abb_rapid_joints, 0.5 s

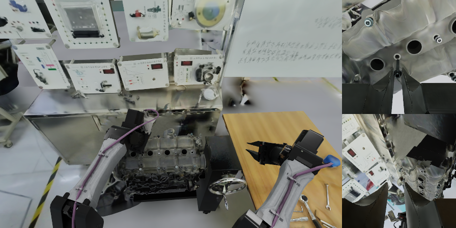R joints -48 86 90 -62 -37 63, 315 -370 298, 73 10 -68, -68 21 -70, 23. L joints -20 101 99 -56 0 10, 393 78 218, 50 -18 -84, -46 -88 -9, 10. Camera -50 -34 888, 70 -4 -72, -7 -100 -1
T_ROB_R: MoveAbsJ [-47.7,86.1,89.9,-62.1,-37.0,62.8], vmax, fine, tool0;
T_ROB_R: g_MoveTo 23.2;
T_ROB_L: MoveAbsJ [-19.6,100.6,98.9,-56.1,0.2,9.7], vmax, fine, tool0;
T_ROB_L: g_MoveTo 10.1;

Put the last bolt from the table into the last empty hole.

T_ROB_R: g_MoveTo 24.2;
T_ROB_L: MoveAbsJ [-19.5,101.9,99.2,-56.1,0.3,9.8], vmax, fine, tool0;
T_ROB_L: g_MoveTo 0.0;
